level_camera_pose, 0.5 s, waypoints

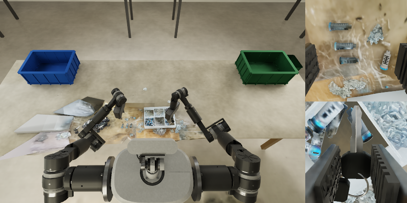R 156 1206 686, 0 100 0, 59 0 81, 22. L -233 1143 669, -1 100 -1, 17 1 99, 56. Camera 1275, 0 82 57, 100 -1 0
R539802422500600500559500581022 L442786417499600499517501599056

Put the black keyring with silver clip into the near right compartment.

R539807421501600499558500581011 L442786417499600499517501599055
